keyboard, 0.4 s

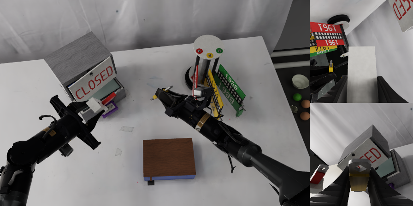R 8 665 390, -76 1 65, 46 71 53, 20. L -177 634 325, 52 41 75, -67 -35 66, 34. Camera 944, -2 88 47, 100 2 0

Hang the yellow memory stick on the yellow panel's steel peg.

R> d62 f64 s9 e8 l17 x20 L> x34
